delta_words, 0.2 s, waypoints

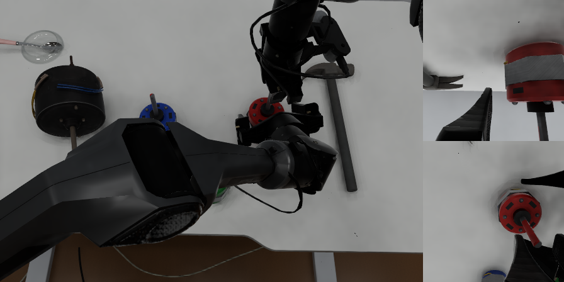R 110 551 384, -1 100 1, 24 1 -97, 34. L 111 632 375, -17 65 74, -97 0 -23, 99. Camera 685, 1 89 45, 100 -1 0

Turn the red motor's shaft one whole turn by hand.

R left 1 down 11 away 1 tipaway 0 close 1 L left 1 down 15 away 4 tipnear 1 cw 1 open 1
